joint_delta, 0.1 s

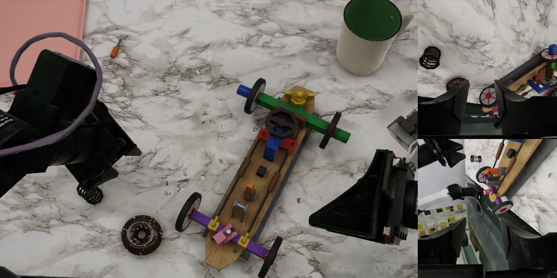R joints 14 39 23 -27 -51 39, 133 -125 159, 28 86 -42, 11 -47 -88, 61. L joints -28 68 48 -45 -6 -67, 229 174 118, 42 -10 -90, 59 -73 36, 44. Camera 1 -1 697, 41 6 -91, 4 -100 -5

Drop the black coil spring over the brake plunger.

R500502500503496503501 L568556517366424447501
